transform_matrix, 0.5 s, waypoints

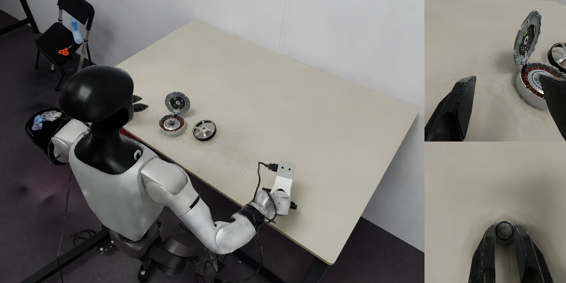R 269 -344 11, 68 14 -72, 20 -98 -1, 19. L 347 223 92, 80 -54 -26, -52 -84 16, 61. Camera -327 -442 877, 59 33 -74, 48 -88 -1
right matrix: 0.709 0.201 0.676 0.269 0.141 -0.980 0.144 -0.344 0.691 -0.007 -0.723 0.011; gripper: 0.019
left matrix: 0.303 -0.519 0.799 0.347 -0.002 -0.839 -0.544 0.223 0.953 0.163 -0.256 0.092; gripper: 0.061

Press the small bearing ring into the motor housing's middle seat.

right matrix: 0.623 0.487 0.613 0.310 0.341 -0.873 0.348 -0.146 0.704 -0.008 -0.710 0.056; gripper: 0.000
left matrix: 0.304 -0.519 0.799 0.347 -0.002 -0.839 -0.544 0.223 0.953 0.164 -0.256 0.092; gripper: 0.060
